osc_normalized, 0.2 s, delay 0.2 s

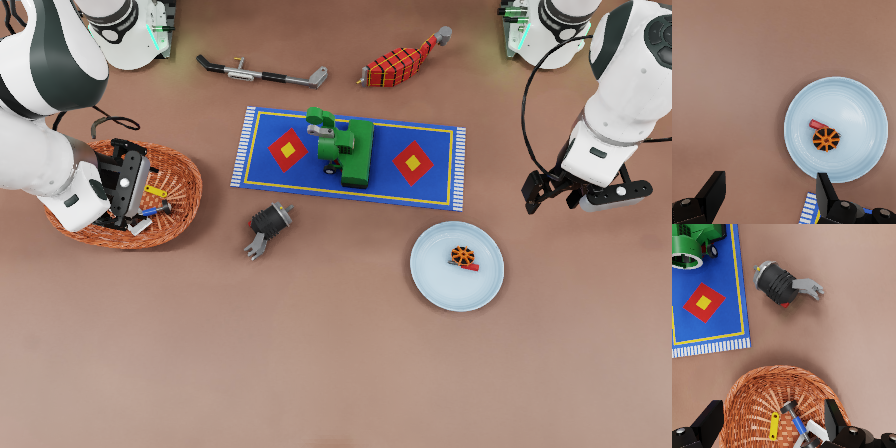R 514 -322 260, -21 22 -95, 94 -21 -25, 80. L 526 382 248, 18 -3 -98, 17 -98 6, 72. Camera 844 27 1039, -33 -2 -94, -2 100 -2

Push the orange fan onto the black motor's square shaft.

[-0.001, 0.080, -0.097, 0.058, -0.023, 0.128, -0.80, -0.001, -0.062, -0.101, -0.003, -0.014, 0.017, -0.62]
